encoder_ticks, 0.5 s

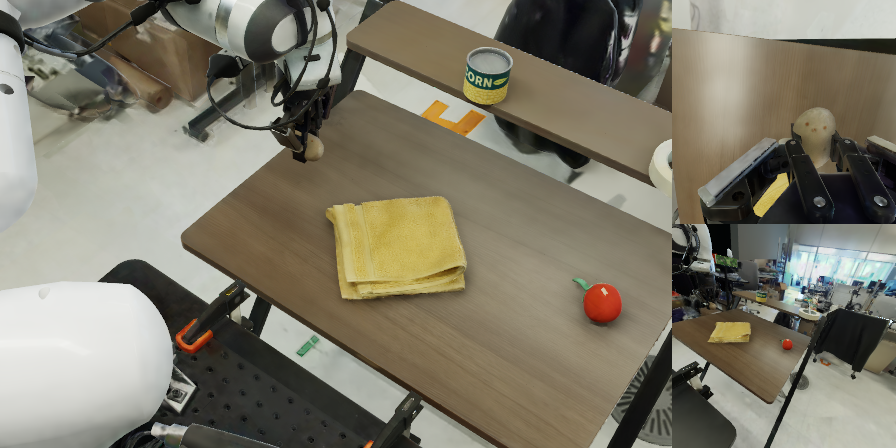R joints 52 53 -33 -95 38 137 82, 614 267 83, 0 0 -100, 99 17 0, 28. Camera -90 -388 943, 52 44 -73, 65 -76 0
2643,2655,1674,969,2476,3603,2986,28

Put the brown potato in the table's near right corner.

2642,2657,1675,970,2475,3604,2986,0
